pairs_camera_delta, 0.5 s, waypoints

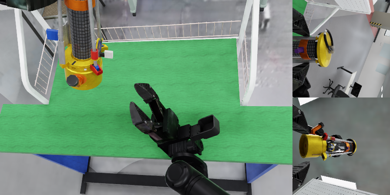R -33 -9 661, -56 -61 -56, 12 -73 68, 59. L -141 -183 484, 98 17 11, -5 73 -68, 57. Camera 874, -16 -39 -91

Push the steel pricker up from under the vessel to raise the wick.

R: position x=+32 y=+9 z=+5 rotation rx=-1.6 ry=+12.5 rz=-5.9 grip=+1 | L: position x=+3 y=+28 z=+43 rotation rx=+3.4 ry=+2.0 rz=-1.5 grip=-41
